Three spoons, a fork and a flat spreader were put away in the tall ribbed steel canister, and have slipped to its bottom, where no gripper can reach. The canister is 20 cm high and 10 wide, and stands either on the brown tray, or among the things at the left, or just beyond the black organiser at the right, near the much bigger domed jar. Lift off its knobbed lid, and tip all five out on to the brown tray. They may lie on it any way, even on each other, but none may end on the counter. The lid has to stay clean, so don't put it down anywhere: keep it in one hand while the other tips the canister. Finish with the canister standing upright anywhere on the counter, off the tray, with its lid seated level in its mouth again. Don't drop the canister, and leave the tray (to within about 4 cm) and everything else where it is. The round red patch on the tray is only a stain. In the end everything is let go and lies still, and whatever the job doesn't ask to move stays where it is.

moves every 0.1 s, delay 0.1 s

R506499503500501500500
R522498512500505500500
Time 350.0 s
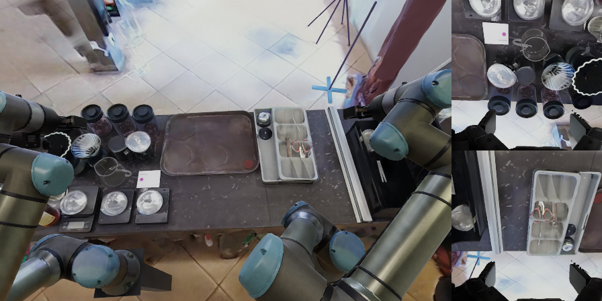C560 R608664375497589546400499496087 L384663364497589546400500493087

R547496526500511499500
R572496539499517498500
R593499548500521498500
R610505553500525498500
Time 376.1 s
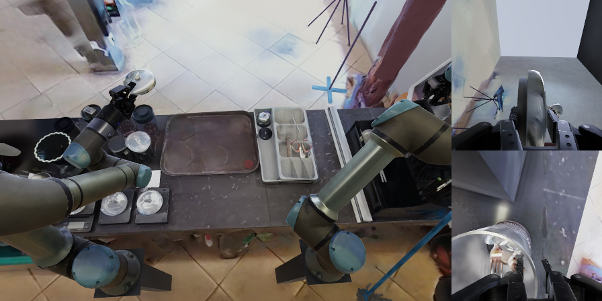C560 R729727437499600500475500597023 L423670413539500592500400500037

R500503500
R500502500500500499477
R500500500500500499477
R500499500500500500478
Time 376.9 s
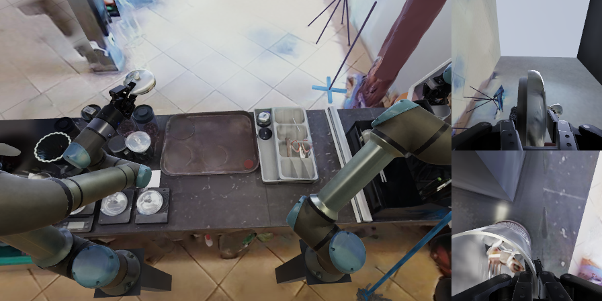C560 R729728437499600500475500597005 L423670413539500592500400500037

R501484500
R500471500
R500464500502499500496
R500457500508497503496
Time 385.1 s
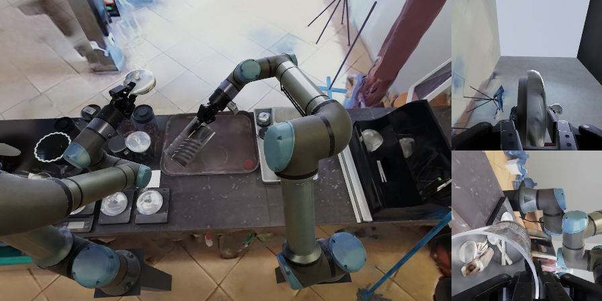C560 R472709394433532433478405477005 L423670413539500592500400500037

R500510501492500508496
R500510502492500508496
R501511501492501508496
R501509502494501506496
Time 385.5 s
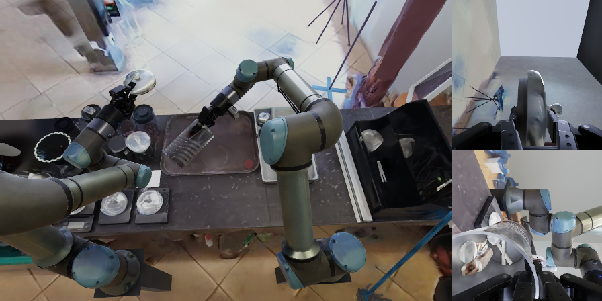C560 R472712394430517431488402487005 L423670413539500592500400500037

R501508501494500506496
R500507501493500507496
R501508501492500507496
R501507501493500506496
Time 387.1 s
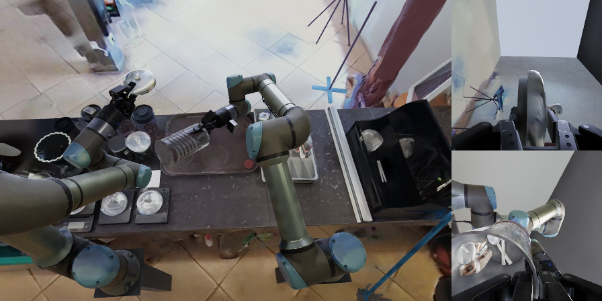C560 R472711395434464435526407525005 L423670413539500592500400500037

R501500499495500504496
R500502500
R500502500
R500502500
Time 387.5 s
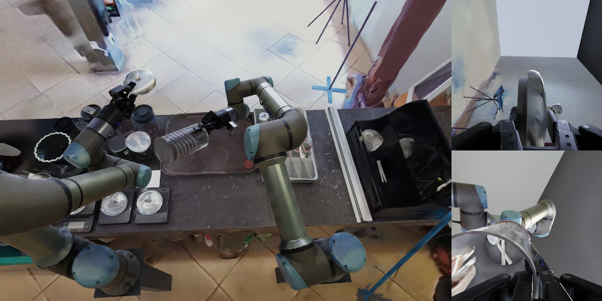C560 R472710395435458436530409529005 L423670413539500592500400500037

R500502500
hold
hold
hold
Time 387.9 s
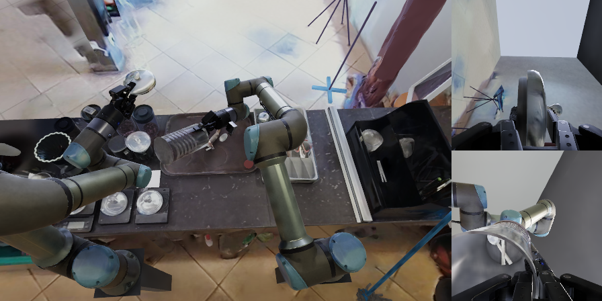C560 R472710395435458437530409530005 L423670413539500592500400500037

hold
hold
hold
hold
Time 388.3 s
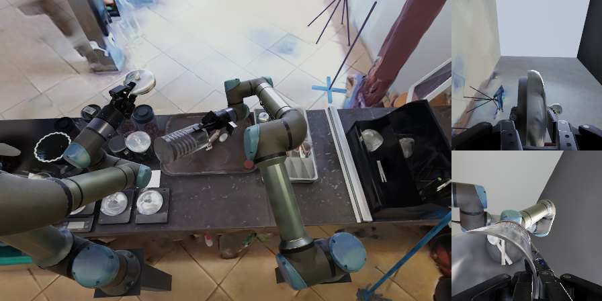C560 R472711395435457437530410530005 L423670413539500592500400500037

R500494500498500502496
R501487500496500504496
R501480500494500507496
R501478500494500507496
R500477501493500508496
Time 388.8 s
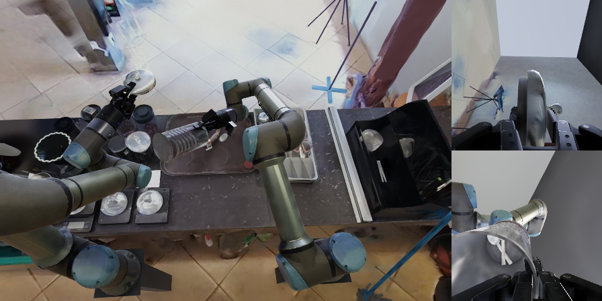C560 R473706395438450439535413535005 L423670413539500592500400500037

R500477501493500507496
R500478501493500508496
R500478500493500508496
R500477500493500508496
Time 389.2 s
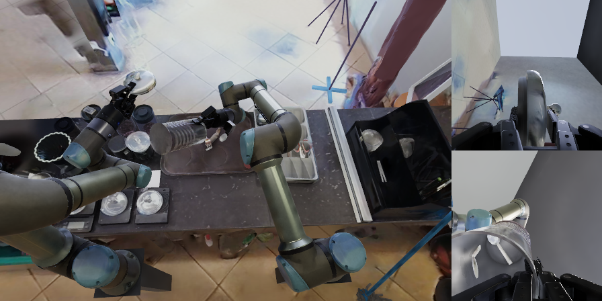C560 R473697395443439444543420543005 L423670413539500592500400500036

R500477500493500507496
R501477500493500507496
R501478500493500508496
R501479500494500507496
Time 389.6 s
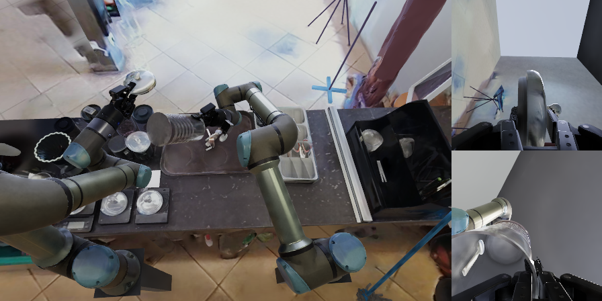C560 R473689395449429450550429550005 L423670413539500592500400500036

R500482501494500506496
R500490500497500503496
R500494500
hold
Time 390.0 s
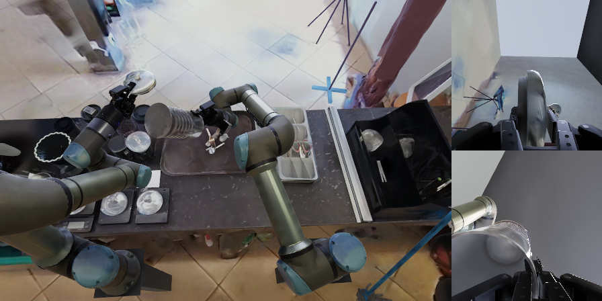C560 R473684395454423455554436554005 L423670413539500592500400500036

hold
hold
hold
hold
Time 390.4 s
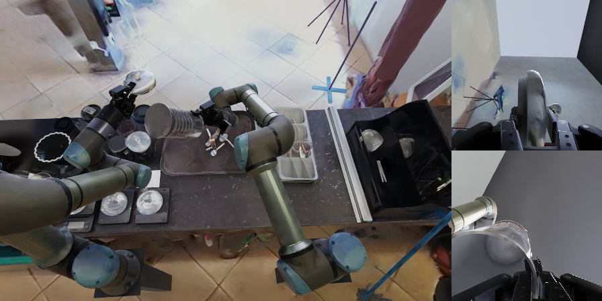C560 R473684395454423455554436554005 L423670413539500592500400500036

R500500499503500498496
R500501498505500495496
R500502497510500490496
R500503496512500487496
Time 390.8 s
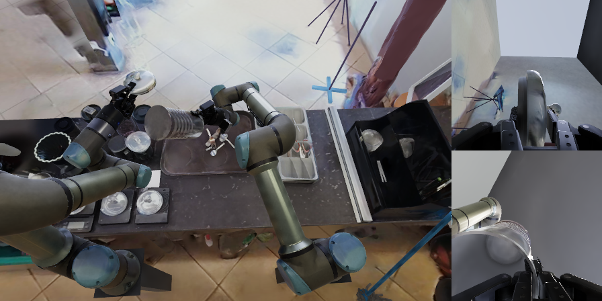C560 R473684395451427452552431551005 L423670413539500592500400500036

R500504496514500485496
R500504496515500485496
R500504496515500484496
R499504496515500484496
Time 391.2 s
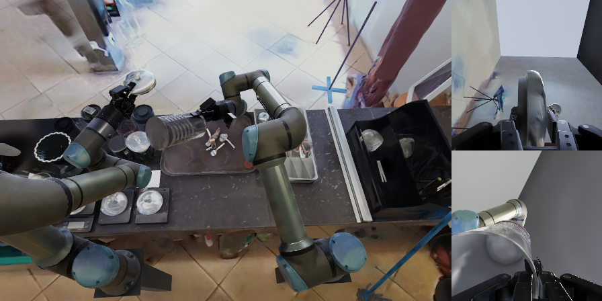C560 R473686394440447440538415537005 L423670413539500592500400500036

R499505496515500484496
R500504496515500484496
R500504496515500484496
R500504496515500484496
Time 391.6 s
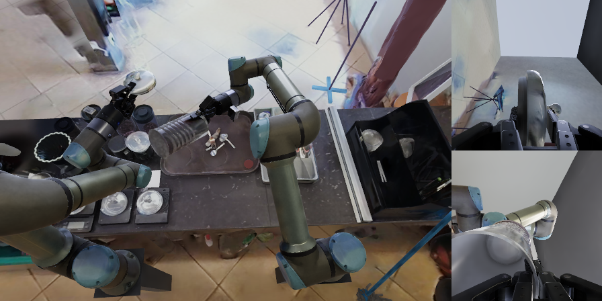C560 R472688392432473432519404519005 L423670413539500592500400500036

R500505497515500484496
R500505496515500484496
R500505496515500484496
R500504496515500485496
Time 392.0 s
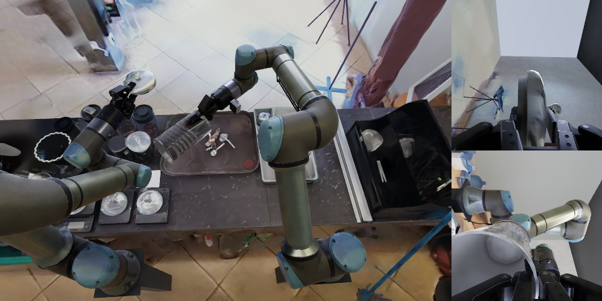C560 R473690391429501430499400500005 L423670413539500592500400500036

R500504496515500484496
R500505496515500484496
R500505496515500484496
R500505496515500485496
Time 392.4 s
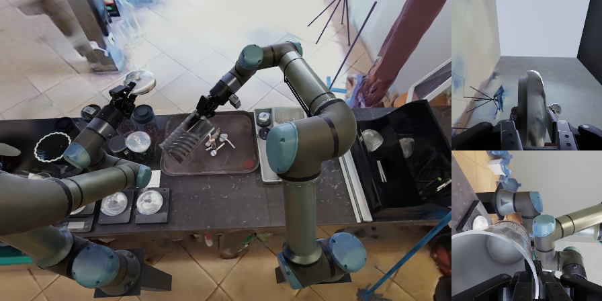C560 R473692390432528432480404480005 L423670413539500592500400500036

R499503497510500490496
R499503497509500491496
R500503497509500490496
R500503496510500490496
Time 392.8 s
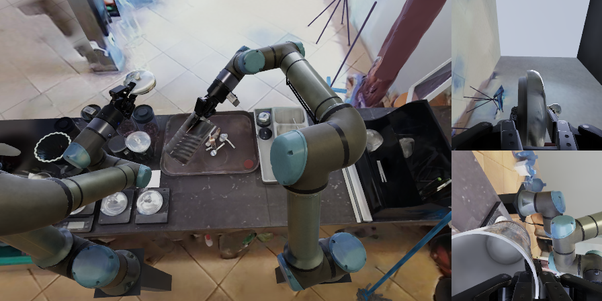C560 R473693389437547438467412467005 L423670413539500592500400500036

R500502497509500490496
R499503498509500491496
R499503497509500490496
R500502497506500494496
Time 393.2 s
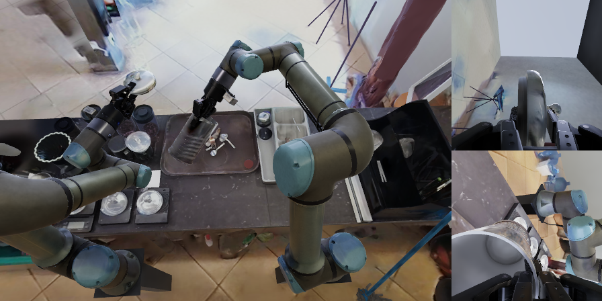C560 R473694388444562445456421457005 L423670413539500592500400500036

R500502498506500494496
R500502498507500493496
R499502498509499491496
R500502497507499492496
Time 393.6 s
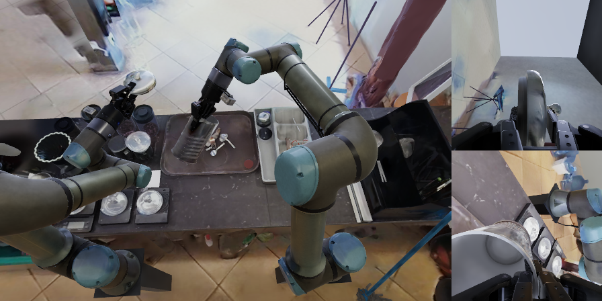C560 R473695388450571451449430450005 L423670413539500592500400500036

R500502498507500493496
R500502498508500493496
R499502498509500492496
R499502498506500493496
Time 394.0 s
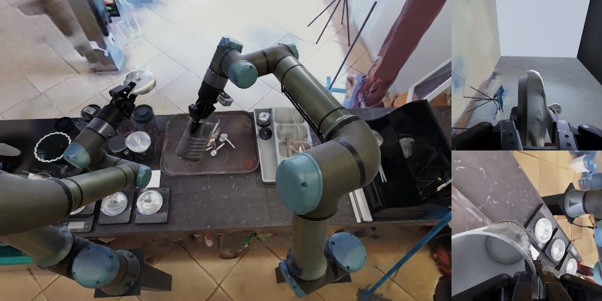C560 R474696387457580458443440444005 L423670413539500592500400500036

R499501498505500494496
R500502498505500495496
R499500499505499496496
hold
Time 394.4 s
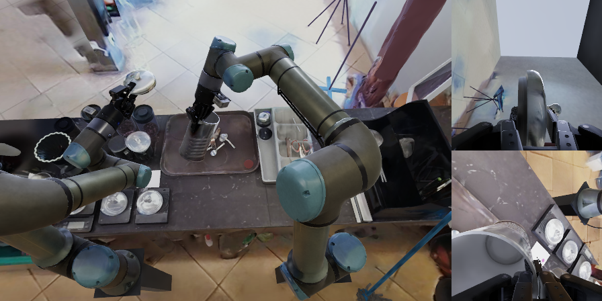C560 R474697387464586464439449440005 L423670413539500592500400500036

hold
hold
R497506491500500498496
R492518467503498493496
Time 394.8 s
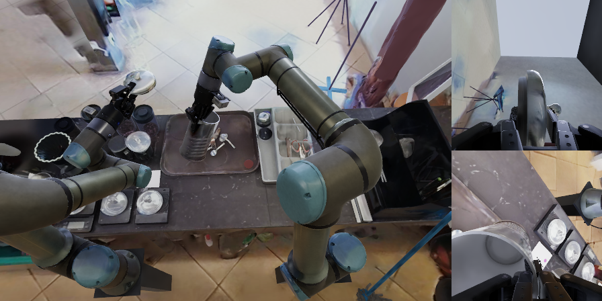C560 R474696387465587465438451439005 L423670413539500592500400500036

R489533436507497486496
R490543410512496481496
R497548399516497480496
R506548399520498481496
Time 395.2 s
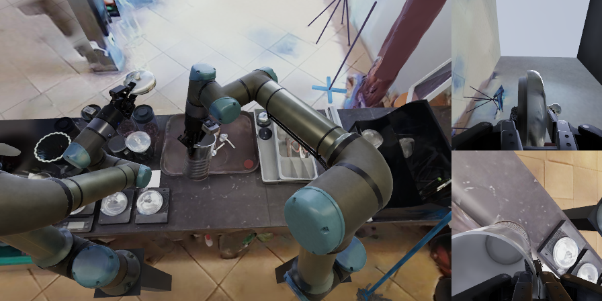C560 R471709363482595473433468433005 L423670413539500592500400500036

R514542410521499485496
R517531429518499490496
R514518456512500495496
R507507480506500498496
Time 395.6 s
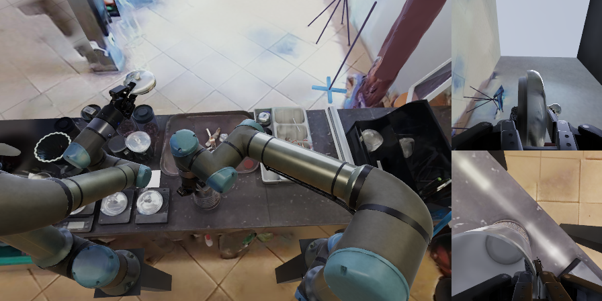C560 R476723333499600496431497427005 L423670413539500592500400500036

R501501496
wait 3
R500499501
R500498501
R500497500
R500496500
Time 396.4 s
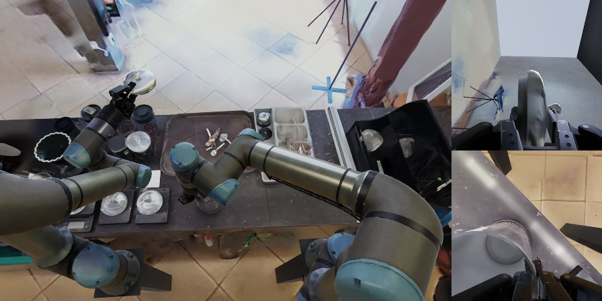C560 R477724330500600500431500427005 L423670413539500592500400500036

R500496500
R500497500
R500498500
R501499500
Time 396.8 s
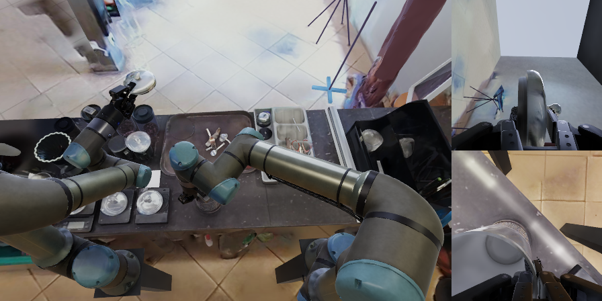C560 R477723330500600500431500427005 L423670413539500592500400500036

R500500500
R500502500
R500503500
R501504500
R501504499
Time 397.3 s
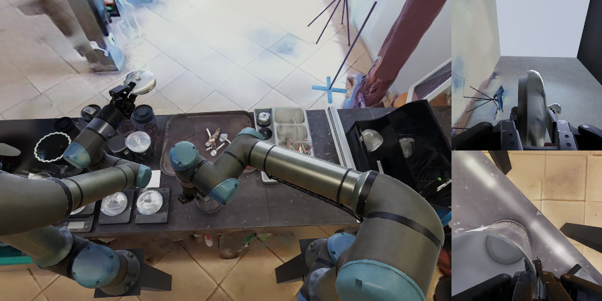C560 R477723330500600500431500427005 L423670413539500592500400500036

R501504500
R500504500
R500504500
R500505500
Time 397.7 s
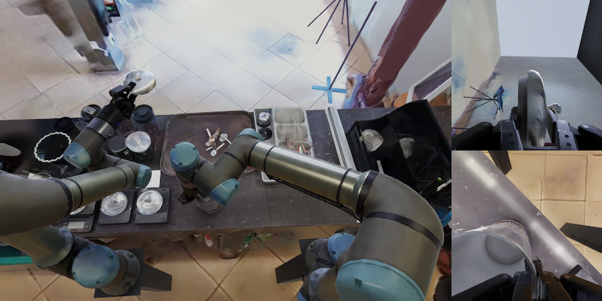C560 R477724330500600500431500427005 L423670413539500592500400500036

R500504500
R500504500
R500504500
R500505500
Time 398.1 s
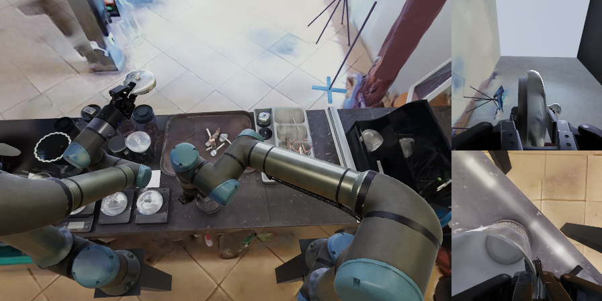C560 R477725330500600500431500427005 L423670413539500592500400500036

R501505500
R501504500
R501504500
R500504500
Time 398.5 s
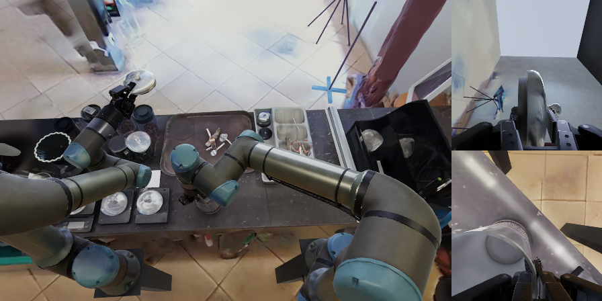C560 R477726330500600500431500427005 L423670413539500592500400500036

R500504500
R500504500
R500503500
R500503500
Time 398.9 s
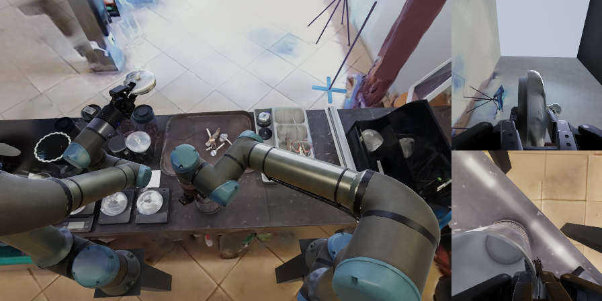C560 R477727330500600500431500427005 L423670413539500592500400500036

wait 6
R500501500
R500502500
R500502500
R501503500
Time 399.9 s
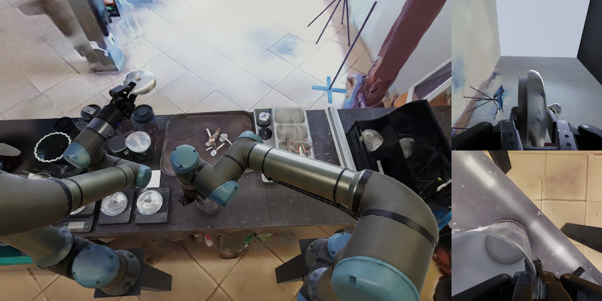C560 R477727330500600500431500427005 L423670413539500592500400500036

R500500500
hold
R500499499
hold
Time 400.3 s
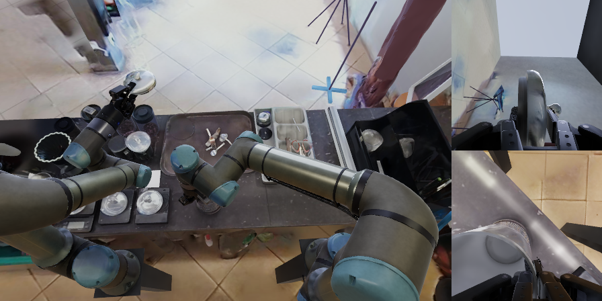C560 R477727330500600500431500427005 L423670413539500592500400500036

R500499500500500500522
R500499500500500500522
R500499500500500500522
R500499500500500500510
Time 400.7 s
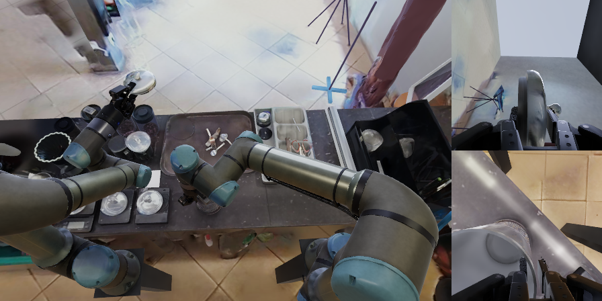C560 R477727330500600500431500427022 L423670413539500592500400500036

R500489500
R500479500
R500463500
R500455500
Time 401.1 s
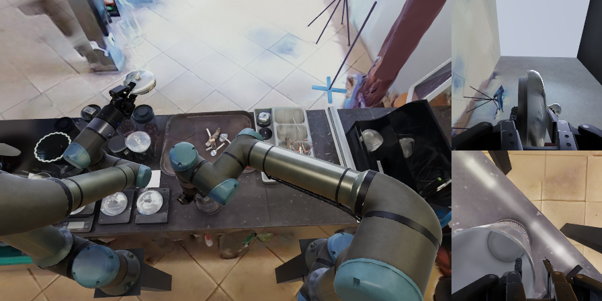C560 R477723330501600500431500427027 L423670413539500592500400500036

R500458500
R500468500
R500484500
R500493500
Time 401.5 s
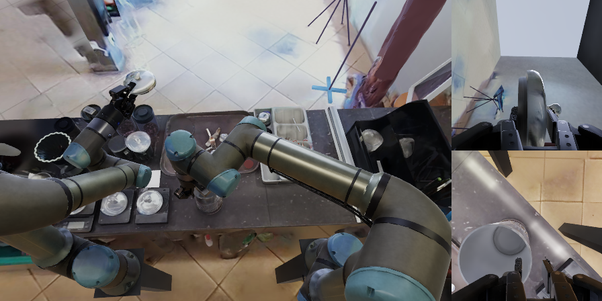C560 R477709330501600500431500427027 L423670413539500592500400500036

hold
hold
R494496506501500502500
R477486524502498507500
R455471551503496514500
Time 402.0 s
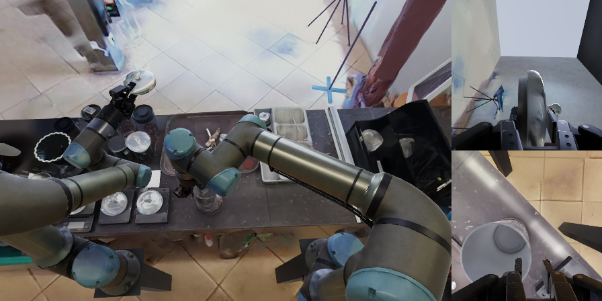C560 R475708331499600501432500427027 L423670413539500592500400500036

R437456578505493520500
R428443599509492524500
R428433615513490526500
R437426623516489526500
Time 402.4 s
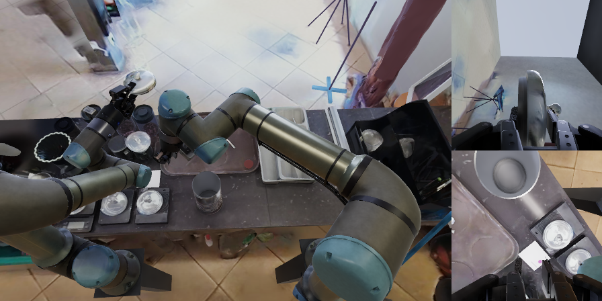C560 R452691359473596507440489421027 L423670413539500592500400500036

R450424623519488525500
R464427614520489522500
R477436598520490518500
R488450576517492512500
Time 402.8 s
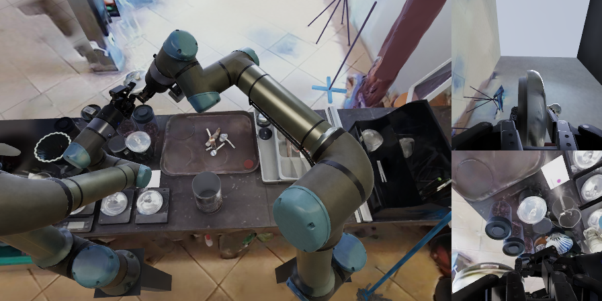C560 R434663402444580522455492411027 L423670413539500592500400500036

R495469547511495507500
R499487521505498503500
R500498506
R500502502
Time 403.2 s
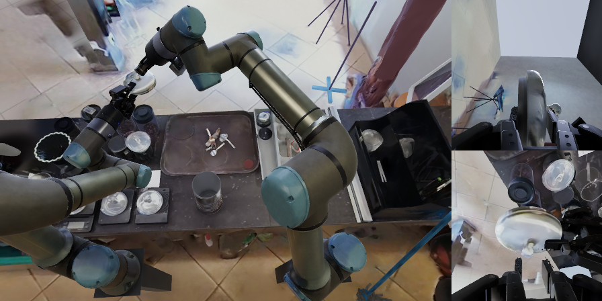C560 R431652418435571528461500408027 L423670413539500592500400500036

R501501501
hold
hold
hold
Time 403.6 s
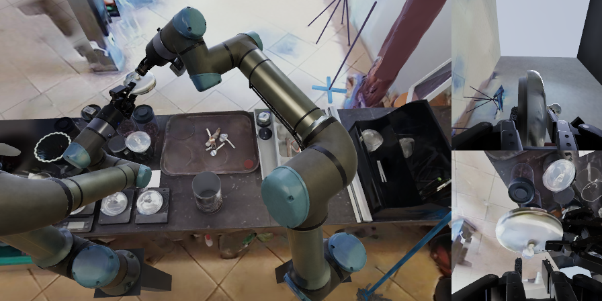C560 R431653418435571528461500408027 L423670413539500592500400500036

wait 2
R498503502499500500500
R495507503498500501500
R493510505497500501504
R494510505
R496507504
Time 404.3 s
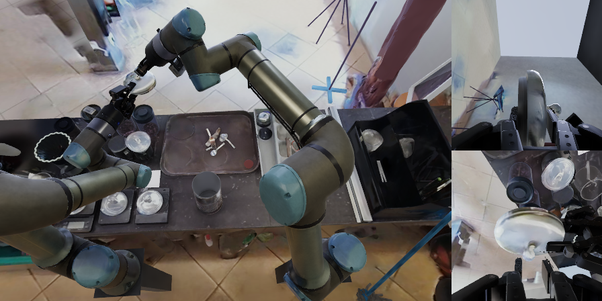C560 R430655419434571526461498408029 L423670413539500592500400500036

R496507503498500501500
R496506503
R496507503
R497505502
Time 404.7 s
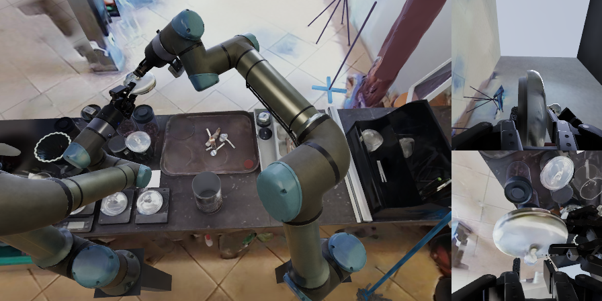C560 R429657420434571525461496408031 L423670413539500592500400500036

R497505502
R496505501
R496505501499500500500
R496504501
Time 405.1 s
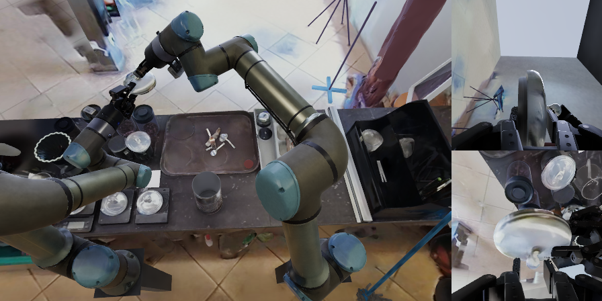C560 R428659421434571525461496408031 L423670413539500592500400500036

R497504501
R497504501
R497504500
R497504500
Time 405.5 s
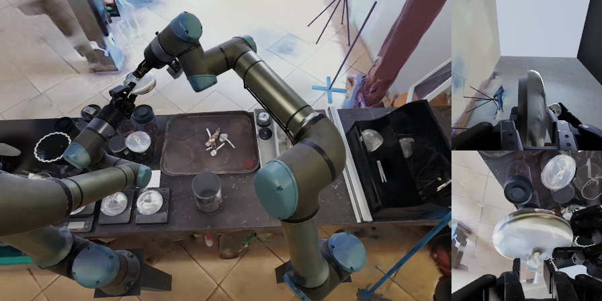C560 R427660421434571524461495408031 L423670413539500592500400500036

R497503500
R497504500
R497504500
R497503500
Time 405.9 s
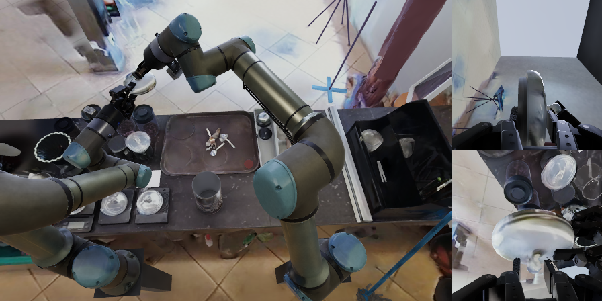C560 R426661421434571524461495408031 L423670413539500592500400500036

R497503500
R497503500
R497503500
R497503500
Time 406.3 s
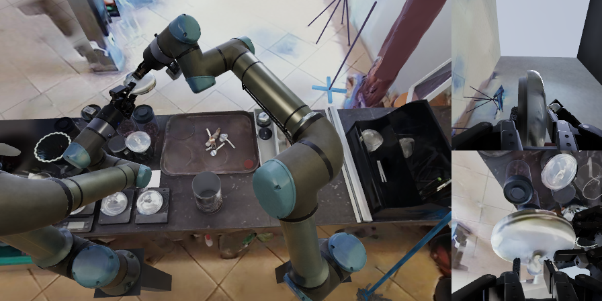C560 R426661422434571524461495408031 L423670413539500592500400500036

R497503500
R498502500
R498502499
R499501499500500500470
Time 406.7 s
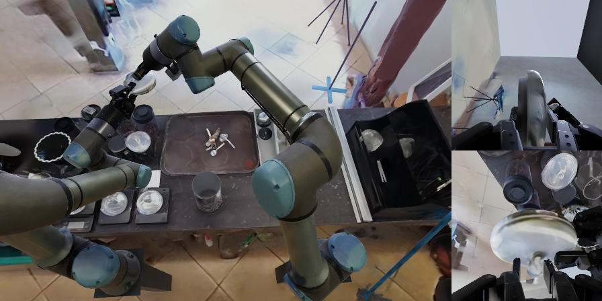C560 R425662422434571524461495408031 L423670413539500592500400500036

R499501499500500500470
R499501499500500500471
R500500500500501500482
R500500500500501500482
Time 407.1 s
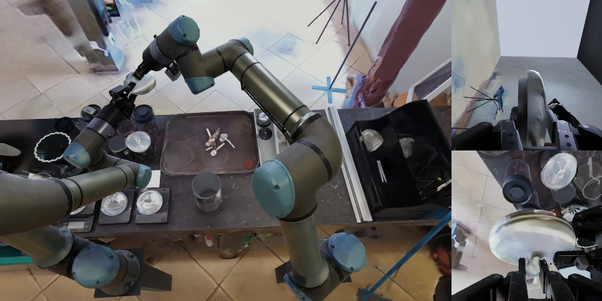C560 R425662422434571524461495408019 L423670413539500592500400500036

R500500500500500500482
hold
hold
L500499499500500500538
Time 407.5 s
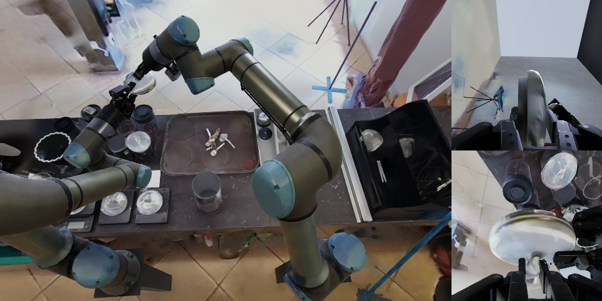C560 R425662422434571525461495408019 L423670413539500592500400500036

L500499499500500500538
L500499500500500500538
L500500500500500500529
L500501500500500500516
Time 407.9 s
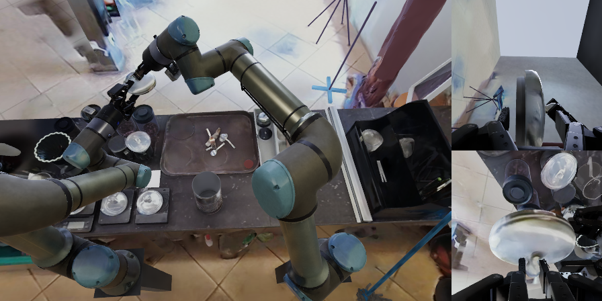C560 R425662421434571524461495408019 L423669413539500592500400500065

L500500500
L497495493
L494490486
L488479472
